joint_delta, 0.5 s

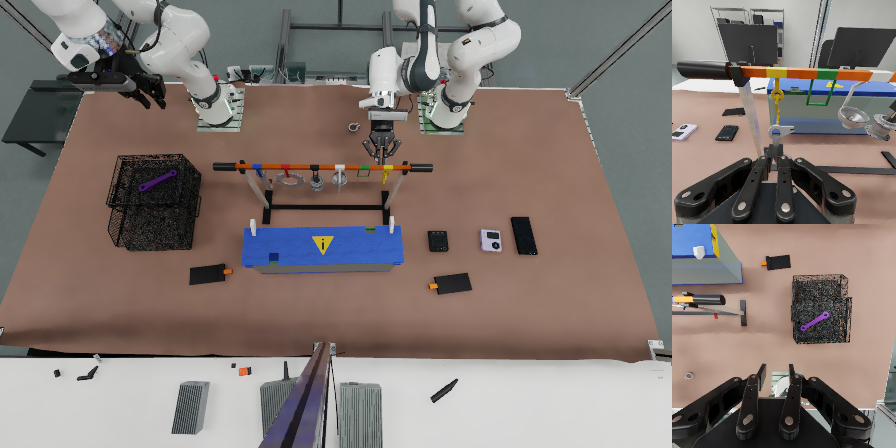R joints 55 -51 -29 -133 -23 86 34, 322 -480 438, 0 0 -100, -1 -100 0, 40. L joints 25 -57 -93 -158 -18 177 -64, 385 180 228, 84 2 -54, 3 -100 0, 11. Camera 868 27 1050, -31 0 -95, -1 100 0

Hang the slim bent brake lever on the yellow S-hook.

R500500500500500500500501 L543533502513508524532490
